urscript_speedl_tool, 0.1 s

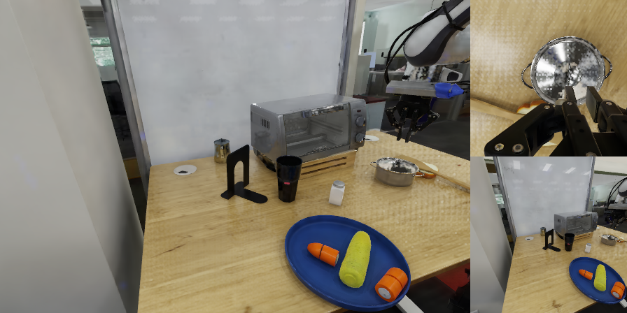R 524 265 686, -2 100 0, -69 -2 73, 19. Camera 422, -2 41 91, 100 4 0

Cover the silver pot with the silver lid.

speedl(in_tool([0.000, 0.000, 0.000, 0.00, 0.00, 0.00]), a=5)
rq_move(199)
